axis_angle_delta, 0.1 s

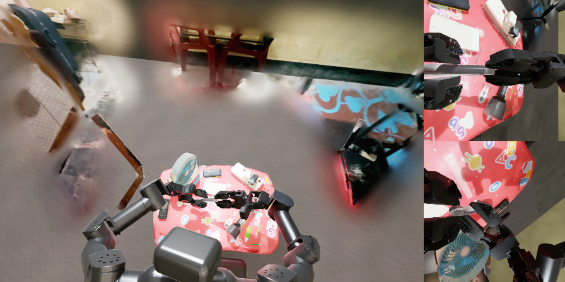R 388 -70 129, 4 89 -46, 64 33 69, 19. L 388 -8 100, -1 -76 -65, -100 2 -1, 23. Camera 72 -39 1336, 49 2 -87, 8 -100 2

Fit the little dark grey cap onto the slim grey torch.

right position: -0.4 0.1 -0.2; rotation: 0.02 0.89 -0.46 20.5; gripper: 0.0
left position: -0.3 -0.4 0.1; rotation: -0.61 0.22 -0.76 0.8; gripper: 0.0
